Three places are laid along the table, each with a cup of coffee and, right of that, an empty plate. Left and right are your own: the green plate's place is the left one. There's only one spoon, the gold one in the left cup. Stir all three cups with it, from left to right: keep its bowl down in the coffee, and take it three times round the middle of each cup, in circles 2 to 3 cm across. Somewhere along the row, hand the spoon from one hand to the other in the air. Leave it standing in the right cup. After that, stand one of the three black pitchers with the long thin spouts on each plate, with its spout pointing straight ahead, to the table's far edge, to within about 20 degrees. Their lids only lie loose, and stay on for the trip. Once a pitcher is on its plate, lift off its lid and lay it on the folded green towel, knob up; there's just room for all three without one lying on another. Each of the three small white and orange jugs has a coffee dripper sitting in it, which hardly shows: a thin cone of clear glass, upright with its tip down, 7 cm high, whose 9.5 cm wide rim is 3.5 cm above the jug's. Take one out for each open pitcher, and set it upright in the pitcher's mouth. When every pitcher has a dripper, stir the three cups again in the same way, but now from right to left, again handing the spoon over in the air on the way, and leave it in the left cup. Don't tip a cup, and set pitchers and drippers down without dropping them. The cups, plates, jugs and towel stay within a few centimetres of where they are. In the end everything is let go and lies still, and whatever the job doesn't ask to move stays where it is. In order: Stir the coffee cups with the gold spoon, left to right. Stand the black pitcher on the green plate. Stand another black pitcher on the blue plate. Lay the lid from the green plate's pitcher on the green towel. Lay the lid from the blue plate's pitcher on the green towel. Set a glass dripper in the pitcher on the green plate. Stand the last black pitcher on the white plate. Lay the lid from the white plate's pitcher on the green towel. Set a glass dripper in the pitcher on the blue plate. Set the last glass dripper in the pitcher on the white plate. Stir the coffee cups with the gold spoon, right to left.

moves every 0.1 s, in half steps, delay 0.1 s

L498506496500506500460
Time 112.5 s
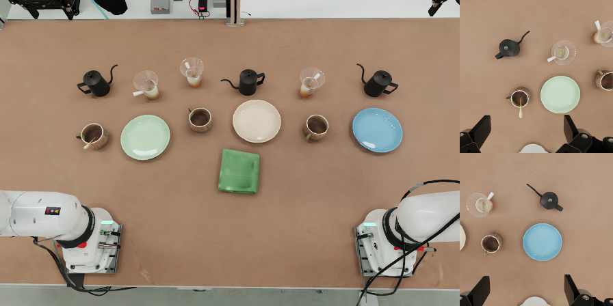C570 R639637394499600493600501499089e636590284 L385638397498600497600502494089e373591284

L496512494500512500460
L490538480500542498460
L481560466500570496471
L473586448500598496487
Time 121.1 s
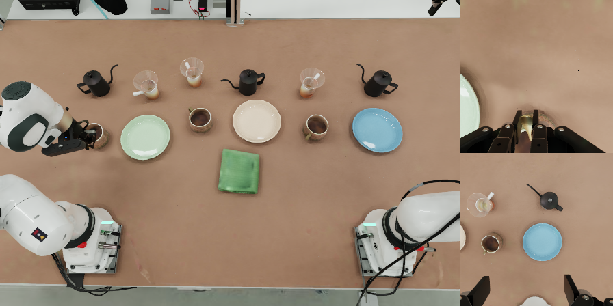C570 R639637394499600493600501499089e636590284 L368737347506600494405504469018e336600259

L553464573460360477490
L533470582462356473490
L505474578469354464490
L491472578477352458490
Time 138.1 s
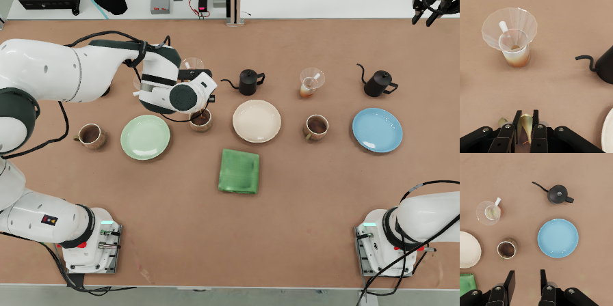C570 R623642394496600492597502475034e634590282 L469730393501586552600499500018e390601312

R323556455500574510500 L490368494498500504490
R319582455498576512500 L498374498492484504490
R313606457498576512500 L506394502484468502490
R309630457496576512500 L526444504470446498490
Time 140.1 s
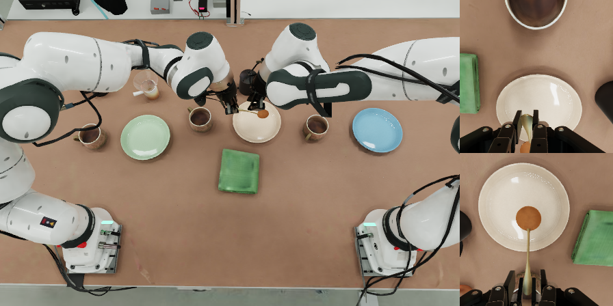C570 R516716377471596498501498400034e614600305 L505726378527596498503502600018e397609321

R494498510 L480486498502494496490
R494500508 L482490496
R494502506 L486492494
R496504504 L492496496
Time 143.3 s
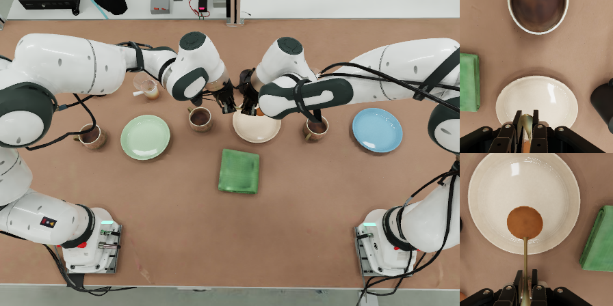C570 R511728377471596500502500400011e609605312 L502724378529596500500500600018e396607318

R500502498500500500494
R500502498500500500494
R500502498500500500494
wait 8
L500500502502500500529
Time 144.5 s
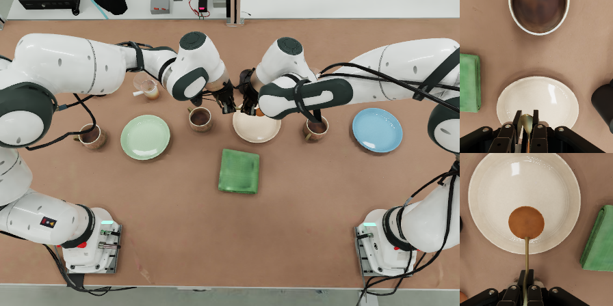C570 R511728377470596500502500400007e609605312 L502724377528596499500501600018e396607318

L500500502502500500529
L500500502502500500529
L498500502502500500519
L498502500500500500507
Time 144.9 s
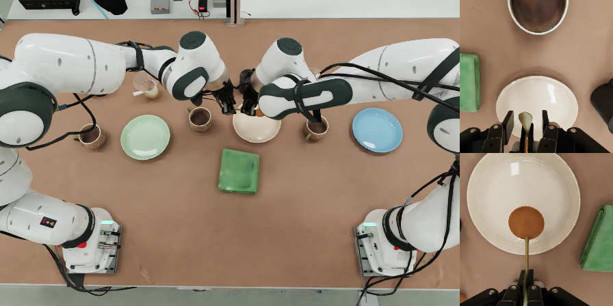C570 R511728377471596499502500400007e609606312 L502724378529596499500501600043e396607318

R500496502
R500496502
R500496502
R500496502
R502496502
R502496500
R502496500
L498500498
L498498498
L486466498502502502500
L474434500
L434410507504516504500
L398394512508530506500
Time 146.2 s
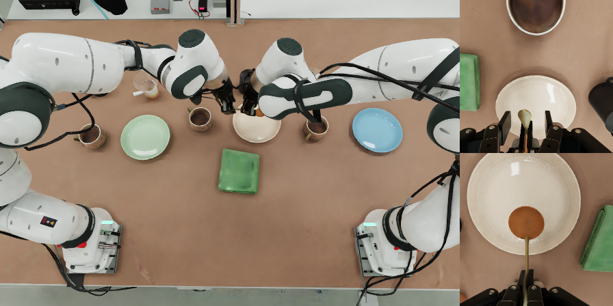C570 R511728377470596500501500400007e609606312 L501721379528596500501500600046e394606317

R512494498500498504494 L354420520512550510500
R522494496500496508494 L324456523514564512500
R552490489498492518494 L308492521514574514500
R578486479496488528494 L308512521514578514500
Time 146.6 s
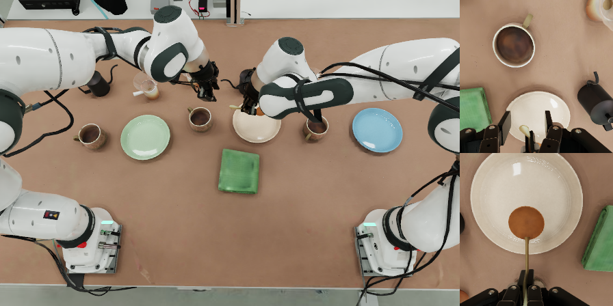C570 R511728378469595500502501400007e610605312 L482710385524597499528494596046e387600310

R606482472497484536494 L314518519512580514500
R626480468497484538494 L318516519510582512500
R640478466499482540494 L322512521510582512500
R641478464499482542494 L320508523508584512500
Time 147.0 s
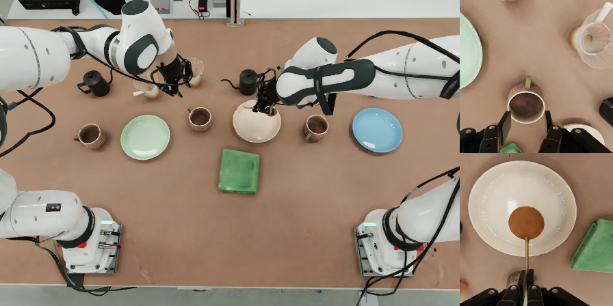C570 R524725377452587494509499400007e620601309 L454715392516599497566491574046e381597306

R649474458495478546494 L320508525508584512500
R651470460493478552494 L318508525508584512500
R665470462491476560494 L318510527506586514500
R674470465489476566494 L318510527504586514500
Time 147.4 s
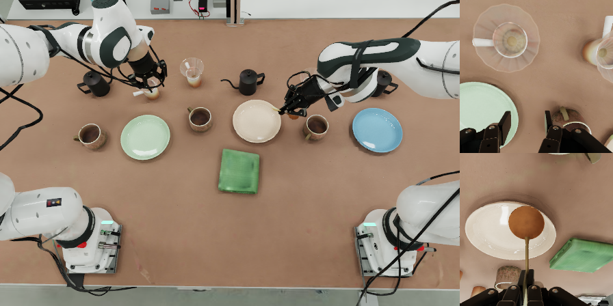C570 R548724372434574484521498402007e631596304 L427718398510599495592492538046e377596305

R656482476487480562494 L318510529502586514500
R634492484489482558494 L322510531500586512500
R576502491493486542494 L324514533498586510500
R526504500494490532494 L328518535494586510500
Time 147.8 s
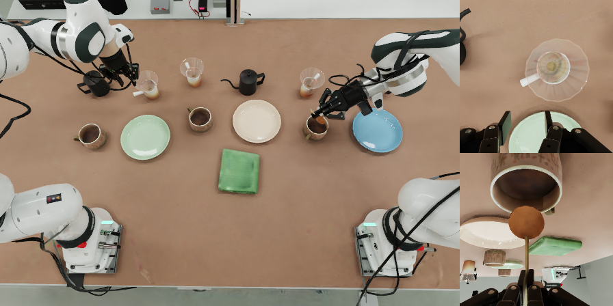C570 R576722367420554473530497405007e641597305 L399721404501600494600498493046e372596306

R490498508498492522494 L331522539492586508500
R478490510502494516494 L333522545490586508500
R480486510504494512494 L335522550488586506500
R482486508504494510494 L335522554486586506500
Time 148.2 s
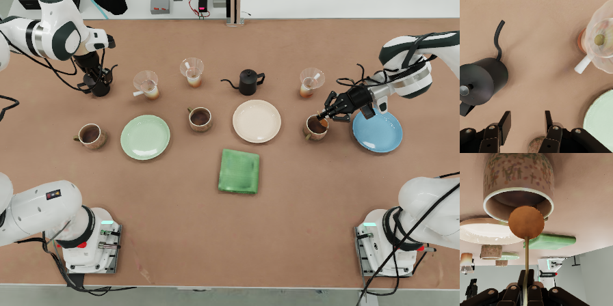C570 R579724367417547470532497405007e647600310 L371724408493600493586503450046e366598309

R484486506504494510494 L357520550486574504500
R486490506502496508494 L377518548486564504500
R492496506502498506494 L423512535490542502500e481524538
R496500504 L458504527494526502500e494516526
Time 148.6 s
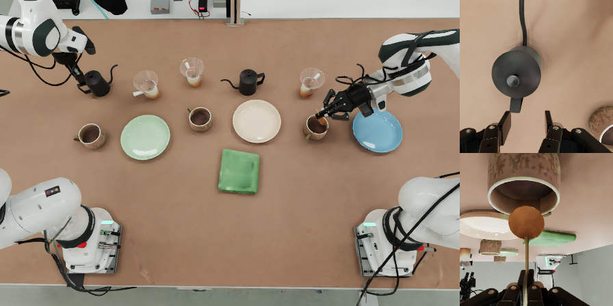C570 R577722367416545469534499406007e648601311 L348727414487599492562501421046e359601315

L486498516496514502500
L502492512498508502500
L506492510
L502492508
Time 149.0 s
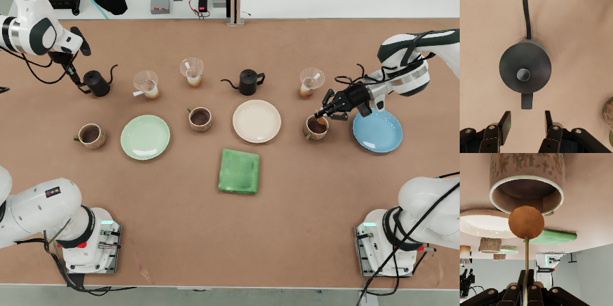C570 R576722368416544469535500406007e648601312 L345728416486599491556500417046e358603317

L500492506
L498492506
L498494506
L500496504
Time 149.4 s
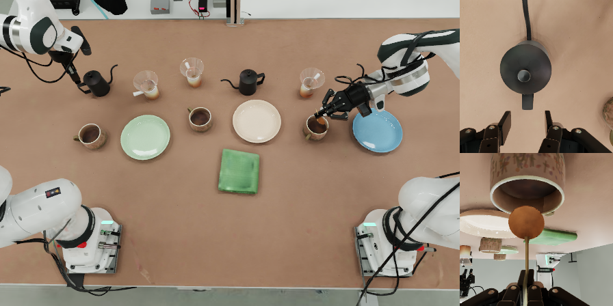C570 R576722368416544469535500406007e648602312 L345728416486599491555500416046e359603317

hold
hold
hold
hold
